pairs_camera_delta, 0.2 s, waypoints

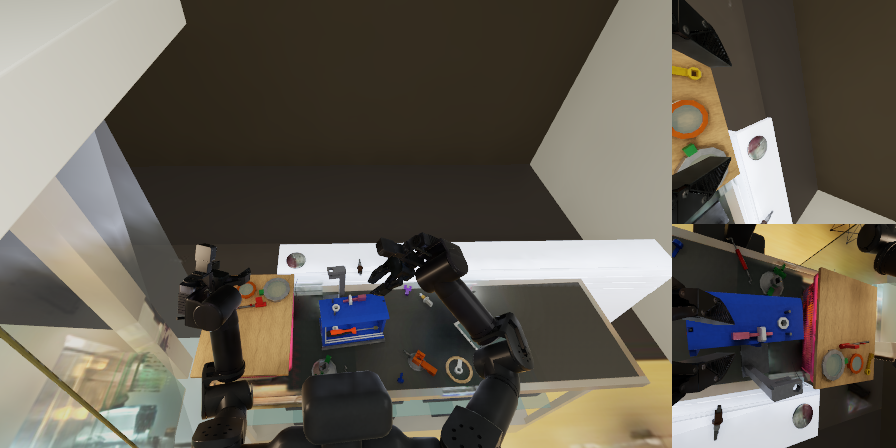R 123 206 1090, -55 59 59, -9 -75 66, 37. L -338 145 1129, 21 -19 96, 97 19 -18, 103. Camera 1179, 2 -68 -73

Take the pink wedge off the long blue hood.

R: position x=-10 y=+13 z=+8 rotation rx=-1.2 ry=-0.7 rz=-4.4 grip=-1
